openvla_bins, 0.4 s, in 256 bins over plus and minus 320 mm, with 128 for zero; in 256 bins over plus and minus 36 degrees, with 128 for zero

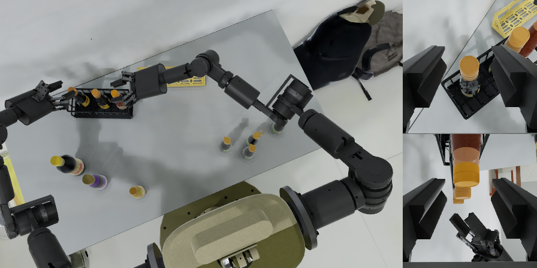R -293 -142 1336, -85 17 49, 9 98 -19, 43. L -454 -148 1306, 42 -43 80, 80 60 -10, 42. Camera 1503, 0 -18 -98

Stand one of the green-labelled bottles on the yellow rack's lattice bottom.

131 126 119 128 128 128 144 128 128 128 128 128 128 143
